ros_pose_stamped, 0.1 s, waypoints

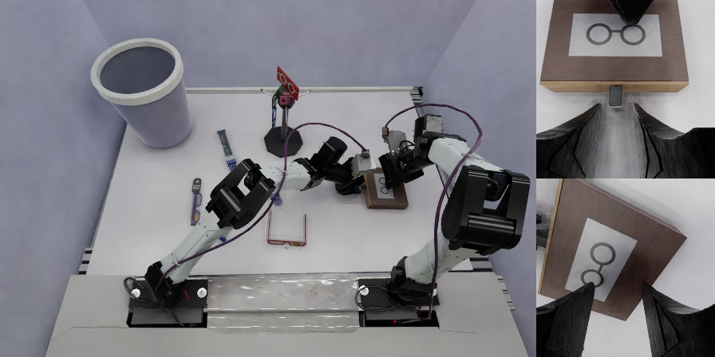R 318 -354 57, 28 14 -95, 41 -91 -1, 49. L 320 -255 24, -4 -91 -41, -100 3 2, 31. Camera -112 42 851, 49 0 -87, -1 -100 0
right_pose: {position: {x: 0.3182, y: -0.3543, z: 0.0568}, orientation: {x: -0.965, y: -0.207, z: -0.156, w: 0.041}}
right_gripper: {position: 0.0489}
left_pose: {position: {x: 0.3198, y: -0.2551, z: 0.0242}, orientation: {x: 0.588, y: -0.598, z: 0.373, w: 0.397}}
left_gripper: {position: 0.0307}

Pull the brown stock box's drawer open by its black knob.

right_pose: {position: {x: 0.3205, y: -0.3563, z: 0.0423}, orientation: {x: -0.964, y: -0.208, z: -0.163, w: 0.039}}
right_gripper: {position: 0.0496}
left_pose: {position: {x: 0.3203, y: -0.2602, z: 0.0301}, orientation: {x: 0.576, y: -0.599, z: 0.388, w: 0.399}}
left_gripper: {position: 0.0297}
